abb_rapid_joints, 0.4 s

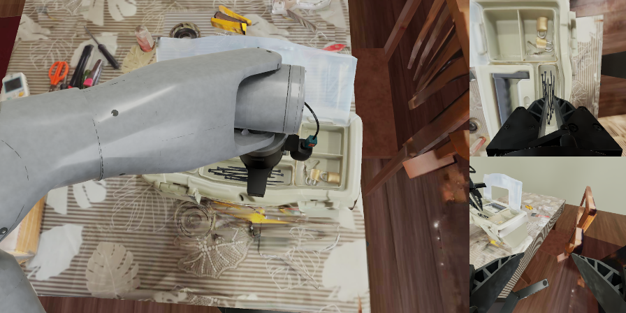R joints 15 57 -8 -129 54 31 50, 256 -395 266, 77 31 -56, 39 -92 3, 78. L joints -37 -75 38 -98 -69 48 -49, 366 18 204, -1 0 -100, -99 11 1, 9. Camera 161 10 859, 33 7 -94, 2 -100 -6
T_ROB_R: MoveAbsJ [14.6,57.2,-8.5,-128.8,54.0,30.7,49.7], vmax, fine, tool0;
T_ROB_R: g_MoveTo 78.4;
T_ROB_L: MoveAbsJ [-36.9,-75.2,37.7,-98.0,-69.1,47.6,-49.5], vmax, fine, tool0;
T_ROB_L: g_MoveTo 8.8;

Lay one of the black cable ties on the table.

T_ROB_L: MoveAbsJ [-38.0,-80.1,40.3,-96.8,-76.6,46.3,-44.9], vmax, fine, tool0;
T_ROB_L: g_MoveTo 8.3;
